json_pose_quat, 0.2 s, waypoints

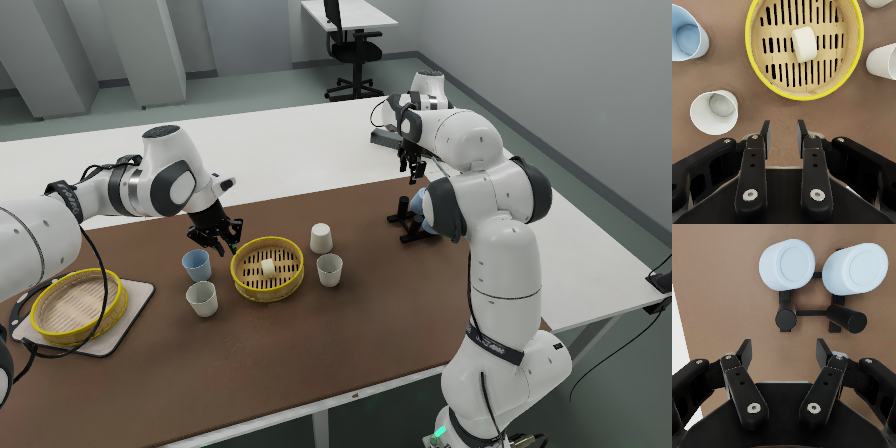R 683 -523 193, 4 1 -100, -100 -3 -4, 70. L 473 73 222, -2 -16 -99, -23 -96 16, 29. Camera -213 -11 897, 71 -21 -68, -28 -96 0
{"right": {"position": [0.683, -0.523, 0.193], "rotation": [0.016, -0.718, 0.695, -0.010], "gripper": 0.070}, "left": {"position": [0.473, 0.073, 0.222], "rotation": [0.083, 0.990, -0.114, 0.001], "gripper": 0.029}}

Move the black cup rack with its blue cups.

{"right": {"position": [0.679, -0.525, 0.194], "rotation": [0.002, -0.718, 0.696, -0.006]}, "left": {"gripper": 0.030}}
